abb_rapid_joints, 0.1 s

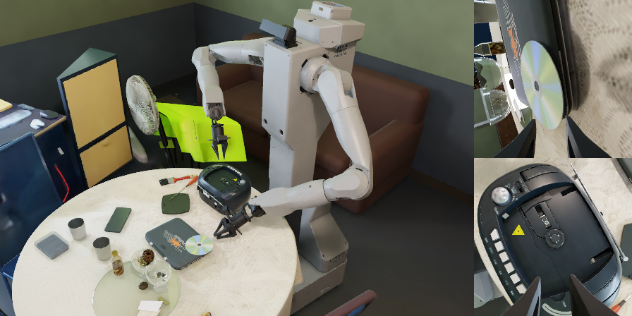R joints -54 -69 89 131 -52 -44 5, 360 -106 224, 17 49 -86, 95 -32 1, 25. L joints 25 51 -70 -95 -27 30 -2, 565 190 59, 84 -20 -51, -50 11 -86, 25. Camera 1220 1334 1364, -46 -69 -56, -83 55 0
T_ROB_R: MoveAbsJ [-53.7,-68.5,88.9,131.1,-52.4,-43.7,4.8], vmax, fine, tool0;
T_ROB_R: g_MoveTo 24.7;
T_ROB_L: MoveAbsJ [24.7,50.6,-69.9,-95.3,-26.8,30.4,-2.0], vmax, fine, tool0;
T_ROB_L: g_MoveTo 24.6;

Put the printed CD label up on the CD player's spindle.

T_ROB_R: g_MoveTo 23.8;
T_ROB_L: MoveAbsJ [25.0,50.0,-69.9,-94.2,-26.8,30.0,-2.0], vmax, fine, tool0;
T_ROB_L: g_MoveTo 24.1;
